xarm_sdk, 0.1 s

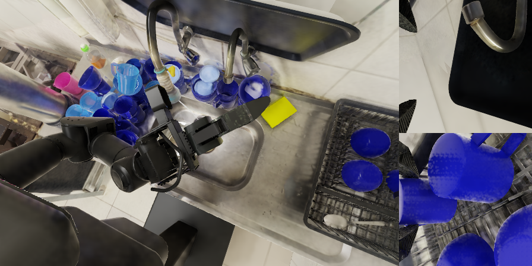R 511 -684 217, 55 -29 -79, 49 87 2, 70. L 379 -197 546, 71 -69 13, -28 -10 95, 95. Camera 217 -174 866, 18 24 -95, 37 -92 -16
right.set_servo_cartesian([511.3, -683.8, 217.3, 178.6, 38.1, 150.1])
right.set_gripper_position(627)
left.set_servo_cartesian([379.4, -197.3, 546.2, 82.0, -15.5, 47.7])
left.set_gripper_position(850)

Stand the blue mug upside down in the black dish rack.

right.set_servo_cartesian([510.9, -681.8, 204.6, 178.3, 37.8, 150.0])
right.set_gripper_position(524)
left.set_servo_cartesian([379.3, -197.3, 546.3, 82.0, -15.4, 47.6])
left.set_gripper_position(847)
